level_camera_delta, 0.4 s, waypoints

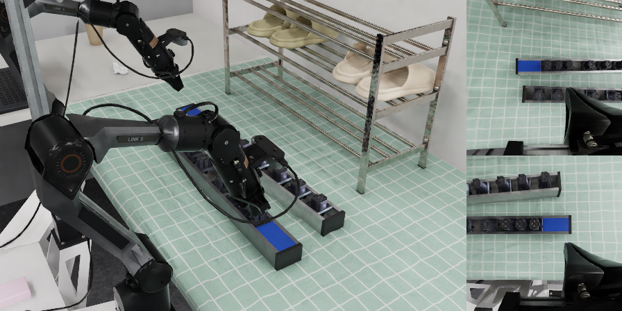R 45 632 788, 33 92 22, 52 2 -85, 0. L -142 589 1245, 46 87 20, 53 -8 -84, 0. Camera 777, 0 54 84, 100 0 0

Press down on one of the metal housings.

R527528532483500527500 L577556358484504522500
